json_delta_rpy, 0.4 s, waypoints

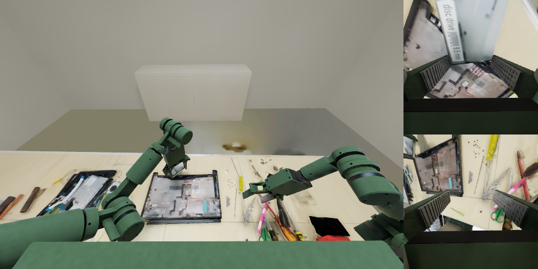R 359 -199 151, 9 45 -89, 0 -89 -45, 84. L 535 136 71, 5 1 -100, 63 -78 3, 78. Base. Camera 111 2 724, 75 1 -66, 0 -100 -1

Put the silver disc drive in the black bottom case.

{"right": {"position": {"x": 0.0, "y": 0.0, "z": 0.1}, "grip": 1.00}, "left": {"position": {"x": -86.9, "y": -86.4, "z": -6.9}, "rotation": {"roll": 0.1, "pitch": 1.9, "yaw": -27.8}, "grip": 0.76}, "base": {"forward": 0.0, "left": 0.1, "turn_left": 0.0}}
